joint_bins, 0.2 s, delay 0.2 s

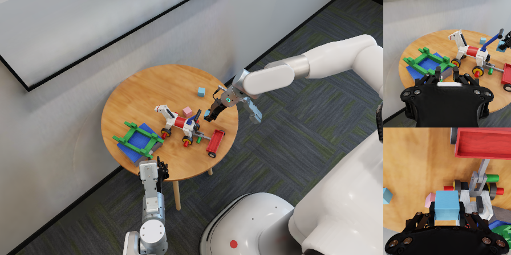R joints 77 28 -92 -88 -64 -43 44, 501 -42 110, 37 21 -91, -49 87 0, 28. L joints -18 84 56 -111 -65 -15 -1, 448 247 180, 79 -52 -34, -55 -83 -1, 20. Camera 134 358 932, 38 -33 -86, -64 -77 0

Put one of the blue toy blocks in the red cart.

120 120 123 116 129 147 144 0 128 128 128 128 128 128 128 75
